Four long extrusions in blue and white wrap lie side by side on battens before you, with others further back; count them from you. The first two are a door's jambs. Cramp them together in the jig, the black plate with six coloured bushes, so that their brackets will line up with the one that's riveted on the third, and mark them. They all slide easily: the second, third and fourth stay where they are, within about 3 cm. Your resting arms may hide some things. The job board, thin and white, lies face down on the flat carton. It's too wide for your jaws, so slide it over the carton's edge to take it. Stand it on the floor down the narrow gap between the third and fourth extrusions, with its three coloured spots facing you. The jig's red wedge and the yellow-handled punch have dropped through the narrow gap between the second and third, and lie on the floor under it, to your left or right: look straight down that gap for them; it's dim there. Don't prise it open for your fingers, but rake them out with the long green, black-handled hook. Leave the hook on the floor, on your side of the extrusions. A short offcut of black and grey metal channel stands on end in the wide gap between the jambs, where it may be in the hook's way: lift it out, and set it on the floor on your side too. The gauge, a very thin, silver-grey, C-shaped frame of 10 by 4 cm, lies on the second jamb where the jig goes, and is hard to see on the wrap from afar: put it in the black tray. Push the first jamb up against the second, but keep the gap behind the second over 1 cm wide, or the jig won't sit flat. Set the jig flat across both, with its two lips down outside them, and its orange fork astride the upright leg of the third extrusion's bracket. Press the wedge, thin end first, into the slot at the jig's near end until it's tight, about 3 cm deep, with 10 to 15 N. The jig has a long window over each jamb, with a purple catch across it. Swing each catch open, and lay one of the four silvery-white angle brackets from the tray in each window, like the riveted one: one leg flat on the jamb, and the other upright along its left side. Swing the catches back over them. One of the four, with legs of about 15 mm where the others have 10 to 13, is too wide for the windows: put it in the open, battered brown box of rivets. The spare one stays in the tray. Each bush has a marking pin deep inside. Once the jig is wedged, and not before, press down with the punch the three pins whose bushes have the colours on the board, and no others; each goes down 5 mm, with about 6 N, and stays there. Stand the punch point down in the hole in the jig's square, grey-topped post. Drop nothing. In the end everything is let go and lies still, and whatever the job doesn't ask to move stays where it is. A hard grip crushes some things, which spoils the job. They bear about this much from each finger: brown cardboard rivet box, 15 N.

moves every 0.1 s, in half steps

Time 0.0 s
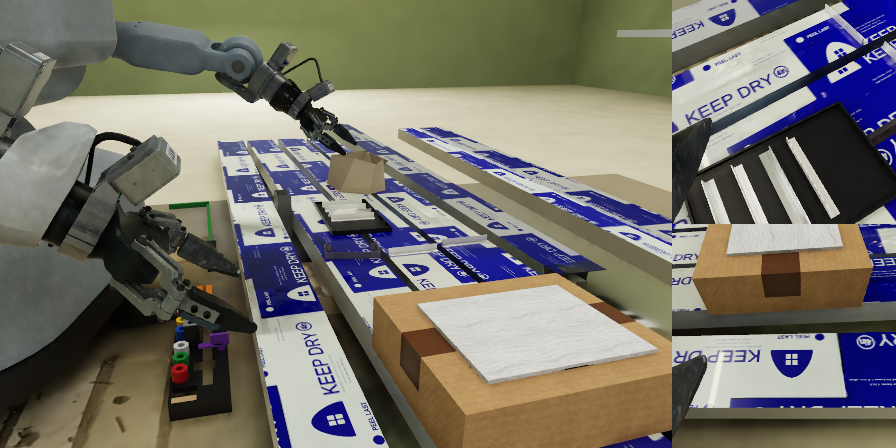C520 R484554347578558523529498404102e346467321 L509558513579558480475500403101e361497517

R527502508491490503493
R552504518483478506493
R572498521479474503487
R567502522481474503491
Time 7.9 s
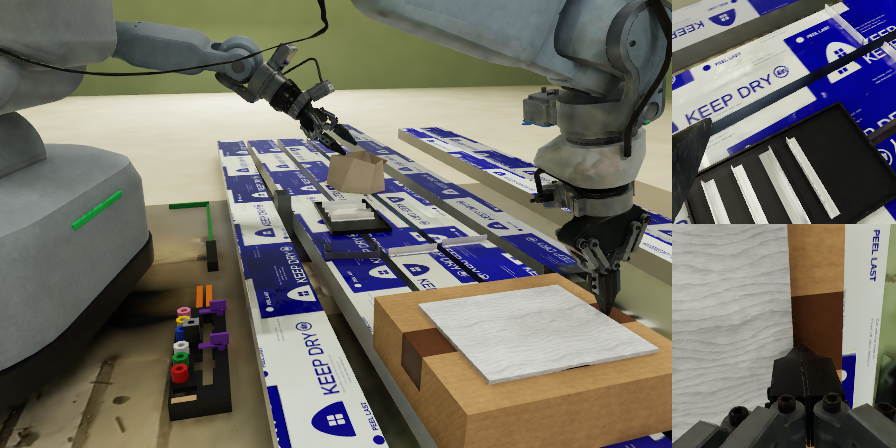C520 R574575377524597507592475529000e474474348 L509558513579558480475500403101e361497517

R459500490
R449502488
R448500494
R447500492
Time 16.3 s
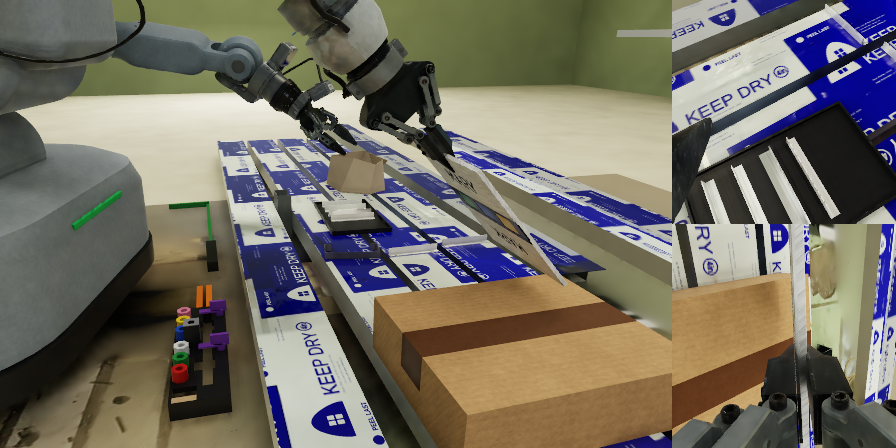C520 R534537392564574518571433521005e428479307 L509558513579558480475500403101e361497517

R540470555494500525496
R543474551492500525496
R541480551492500527496
R539484552492500529496e602492584
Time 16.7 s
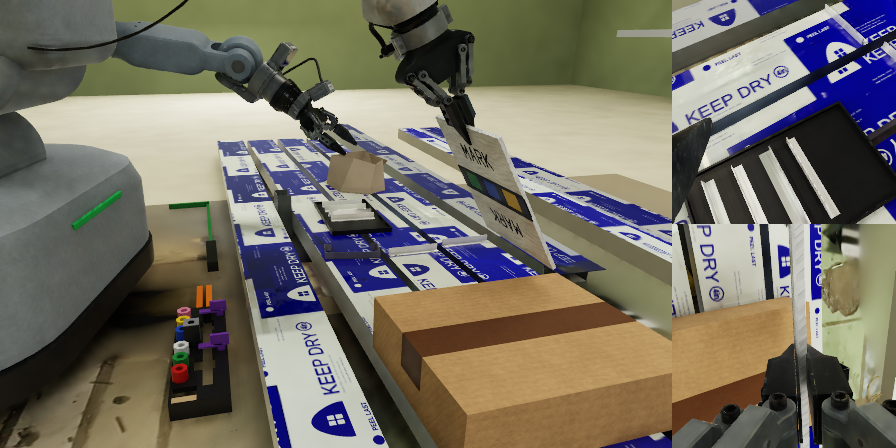C520 R541531405547587513584452525005e452480323 L509558513579558480475500403101e361497517

R541486553492500529496e598482588
R541488553492502527496
R541490549490502527496
R537492550492500529496
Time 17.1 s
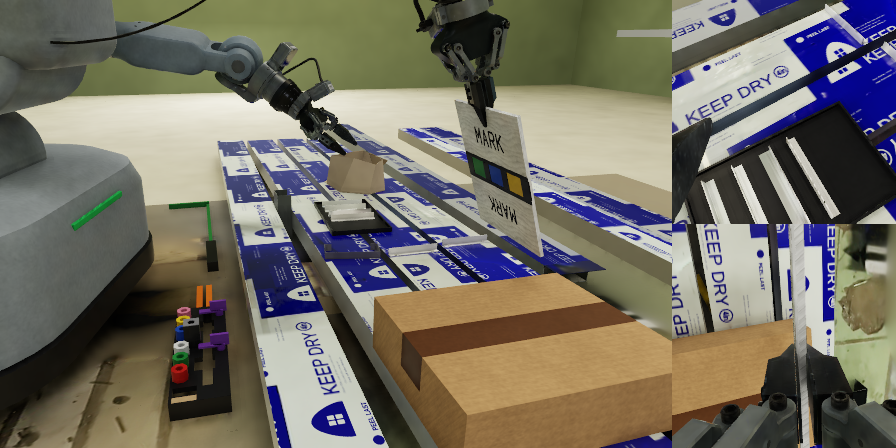C520 R548528417528595509592470527005e471472341 L509558513579558480475500403101e361497517

R537490548492500529496
R542494541488502528496e582388587
R542502541488502528496e569396608
R541528524489502521496
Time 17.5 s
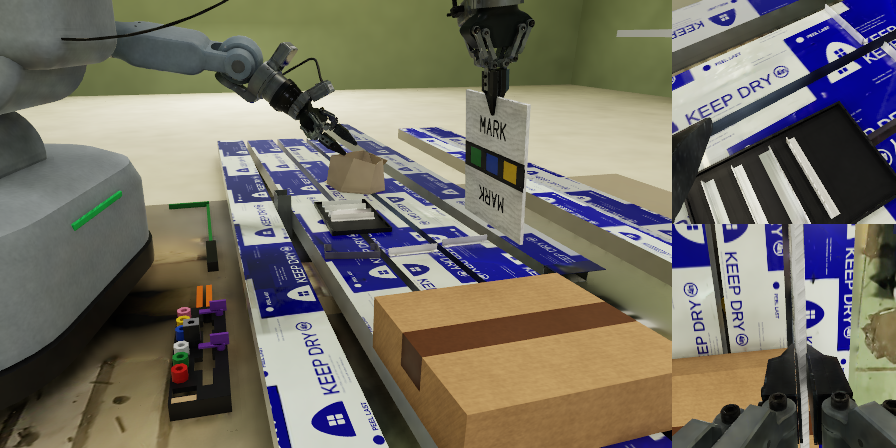C520 R555527429509599505595490529005e486454358 L509558513579558480475500403101e361497517

R535550509490504515496
R512566498494504511496
R503558496497502506496e503498523
R499550492e503494507
